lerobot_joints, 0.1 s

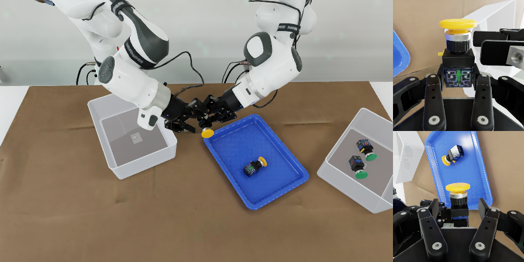R joints -32 23 66 -111 27 140 6, 540 18 190, -3 69 -72, 7 -72 -69, 64. L joints -20 1 -11 -125 -60 136 10, 499 31 168, 5 -71 -71, 5 -70 71, 39. Camera 1035 -26 874, -57 3 -82, 3 100 2
{"right_j1.pos": -32.2, "right_j2.pos": 23.4, "right_j3.pos": 66.0, "right_j4.pos": -110.9, "right_j5.pos": 26.9, "right_j6.pos": 140.1, "right_j7.pos": 6.1, "right_grip.pos": 73, "left_j1.pos": -20.2, "left_j2.pos": 0.8, "left_j3.pos": -11.2, "left_j4.pos": -125.2, "left_j5.pos": -60.5, "left_j6.pos": 136.4, "left_j7.pos": 9.9, "left_grip.pos": 45}

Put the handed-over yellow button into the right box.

{"right_j1.pos": -27.5, "right_j2.pos": 27.5, "right_j3.pos": 62.9, "right_j4.pos": -108.6, "right_j5.pos": 24.6, "right_j6.pos": 140.6, "right_j7.pos": 7.3, "right_grip.pos": 73, "left_j1.pos": -20.2, "left_j2.pos": 0.8, "left_j3.pos": -11.2, "left_j4.pos": -125.2, "left_j5.pos": -60.5, "left_j6.pos": 136.4, "left_j7.pos": 10.0, "left_grip.pos": 0}
